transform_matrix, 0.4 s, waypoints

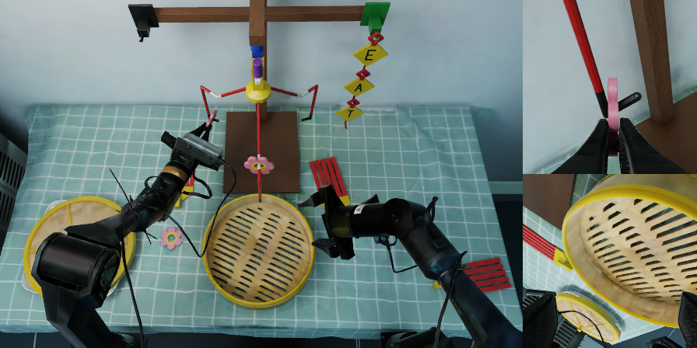R 239 -103 186, 21 58 -79, -84 -31 -45, 77. L 469 129 172, 91 -37 -17, -40 -88 -25, 6. Camera 0 -10 949, 41 1 -91, 0 -100 -1
right matrix: 0.505 -0.836 0.214 0.239 -0.754 -0.307 0.581 -0.103 -0.420 -0.455 -0.785 0.186; gripper: 0.077
left matrix: 0.055 -0.404 0.913 0.469 -0.300 -0.879 -0.371 0.129 0.952 -0.253 -0.169 0.172; gripper: 0.006

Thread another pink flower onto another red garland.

right matrix: 0.498 -0.841 0.212 0.239 -0.752 -0.298 0.588 -0.103 -0.431 -0.453 -0.781 0.185; gripper: 0.078
left matrix: -0.066 -0.323 0.944 0.472 -0.589 -0.751 -0.298 0.136 0.806 -0.576 -0.141 0.180; gripper: 0.000
